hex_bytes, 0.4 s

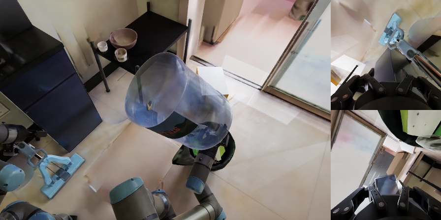R 251 824 458, 43 -9 90, -79 45 42, 69. L -620 856 428, 1 89 45, -100 0 3, 88. Camera 1278, 0 83 55, 100 0 0

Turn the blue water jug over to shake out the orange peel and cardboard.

84B7B67CF82E80A897B40800800800800800800002
